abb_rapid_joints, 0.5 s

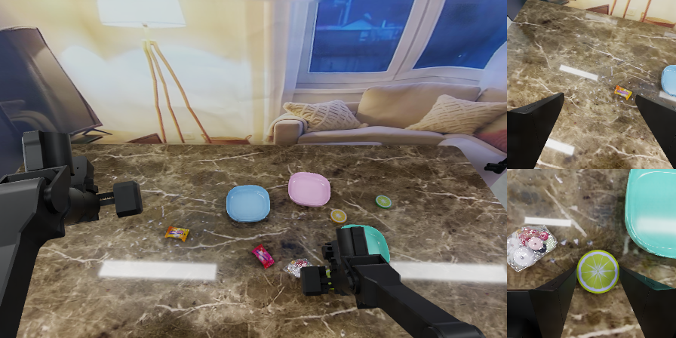R joints 5 83 34 -18 1 1, 286 -202 15, 40 2 -92, 6 -100 1, 47. L joints 15 76 79 -57 0 0, 327 311 251, 56 16 -81, 26 -97 -1, 86. Camera -2 1 722, 69 0 -73, 1 -100 1
T_ROB_R: MoveAbsJ [4.5,82.7,33.7,-17.7,0.8,0.9], vmax, fine, tool0;
T_ROB_R: g_MoveTo 46.8;
T_ROB_L: MoveAbsJ [15.1,76.3,78.9,-57.1,-0.3,0.3], vmax, fine, tool0;
T_ROB_L: g_MoveTo 86.0;

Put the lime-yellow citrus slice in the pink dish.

T_ROB_R: MoveAbsJ [4.5,79.2,40.1,-27.7,0.8,0.8], vmax, fine, tool0;
T_ROB_R: g_MoveTo 31.8;
